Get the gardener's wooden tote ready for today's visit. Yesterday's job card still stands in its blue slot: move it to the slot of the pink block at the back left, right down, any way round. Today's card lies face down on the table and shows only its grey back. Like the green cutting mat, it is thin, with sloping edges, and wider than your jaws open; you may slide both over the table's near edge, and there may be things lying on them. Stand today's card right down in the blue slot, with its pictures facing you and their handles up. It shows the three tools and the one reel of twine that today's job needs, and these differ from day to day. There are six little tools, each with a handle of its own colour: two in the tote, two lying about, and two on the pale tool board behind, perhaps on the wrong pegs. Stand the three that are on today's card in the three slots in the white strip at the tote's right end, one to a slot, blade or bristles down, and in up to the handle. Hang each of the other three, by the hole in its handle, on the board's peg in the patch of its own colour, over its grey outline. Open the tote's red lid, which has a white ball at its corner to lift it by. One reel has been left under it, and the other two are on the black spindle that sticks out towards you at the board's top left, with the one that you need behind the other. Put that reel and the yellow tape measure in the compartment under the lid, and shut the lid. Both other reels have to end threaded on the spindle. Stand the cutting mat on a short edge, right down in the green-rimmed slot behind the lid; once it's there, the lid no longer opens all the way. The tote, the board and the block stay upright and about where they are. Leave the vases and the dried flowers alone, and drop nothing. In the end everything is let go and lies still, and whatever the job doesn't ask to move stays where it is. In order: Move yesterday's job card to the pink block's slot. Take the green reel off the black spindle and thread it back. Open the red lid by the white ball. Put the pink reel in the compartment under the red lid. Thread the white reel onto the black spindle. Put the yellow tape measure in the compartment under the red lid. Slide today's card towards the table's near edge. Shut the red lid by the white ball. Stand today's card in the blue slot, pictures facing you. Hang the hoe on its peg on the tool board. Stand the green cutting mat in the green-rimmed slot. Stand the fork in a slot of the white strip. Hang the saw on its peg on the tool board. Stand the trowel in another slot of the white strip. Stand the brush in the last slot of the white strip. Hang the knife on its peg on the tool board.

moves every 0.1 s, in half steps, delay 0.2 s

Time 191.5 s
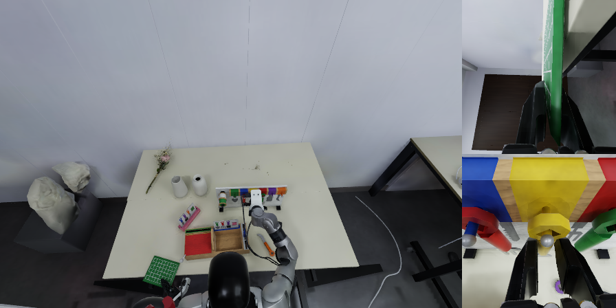C550 R520733373496557582600501504014e549719306 L413769291427500568502600502005e454739226

R497500501500502500517 L499476502
R497500501500500500517 L499452502
R496500500499500502514 L493432519498508495496
L486428535496514488496
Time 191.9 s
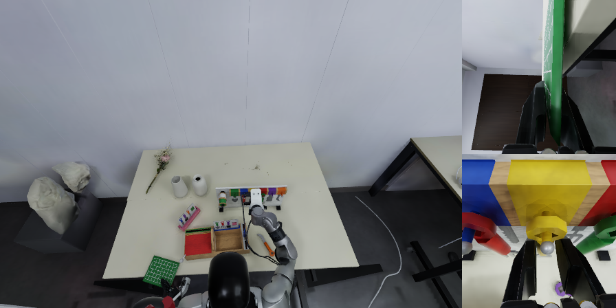C550 R520734374496557582600501504022e548718306 L413767291427501568502600502005e453738226

L482428547497518486496
R499490485 L482428547498516484496
R501478470 L481432548495516481496
R495468457 L483432549495516481496
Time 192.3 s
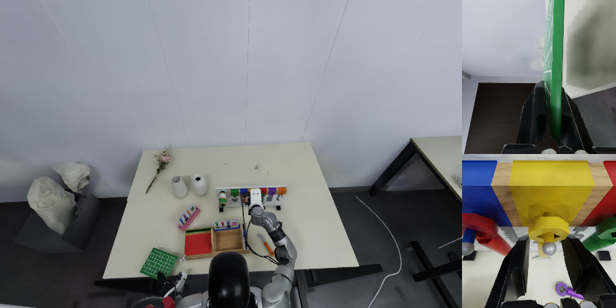C550 R520733374497557582600501504030e548718307 L411756298433507574508600498005e447733223

R500480468 L487450534496510488496
R472496472504498501500 L490452537495510485496
R449510472508500501500e467542496 L492448544494514483496
R432512470512500502500e457550494 L492436553492518482496
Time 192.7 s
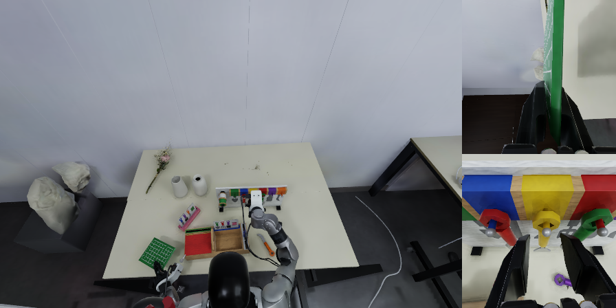C550 R519729369497556583600501504030e549719306 L409746305442517580518598493005e438730226

R452510496511500500500 L496434554491520479496
R481508522508504497500 L498434555489520479496
R490516532502504494500 L499440551490516481496
R492514531 L504442551488518480496
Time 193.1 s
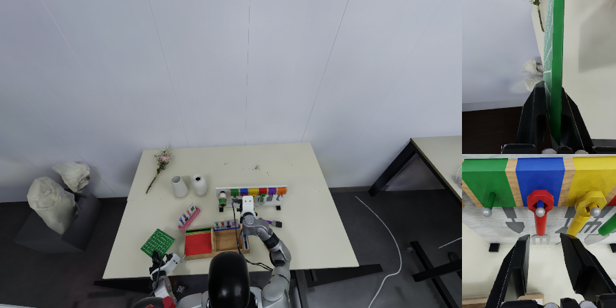C550 R509730366494551586600503505030e543725306 L409737315455529585528594483005e429727232

R497514531 L506446552485518477496e457480573
R500512523 L503454542488514480496
R499510519 L509458542486516480496
R499508514 L517460545481520478496
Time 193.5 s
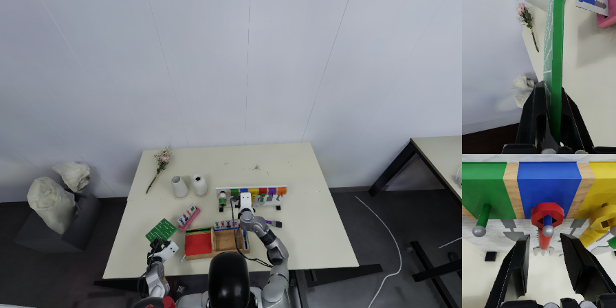C550 R508732372496551586600501503030e541723307 L412728325471540587536589471005e421724244

R498504510 L528454554477526476496
R499504504 L532460549476526474496
L538476540472526472496
L542484536471528474496
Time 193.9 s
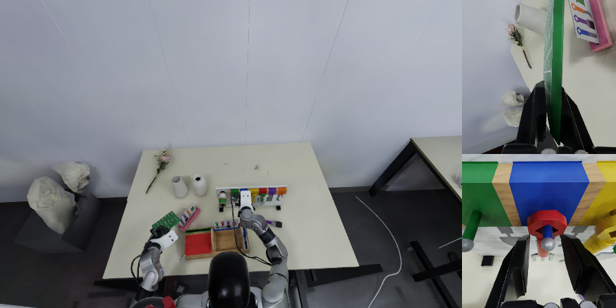C550 R508734374497551586600501503030e540722308 L417721333489553584540580455005e416716256

L545488528471528476496
L545494522469528475496
L545504511469528475496
L545510505469530475496
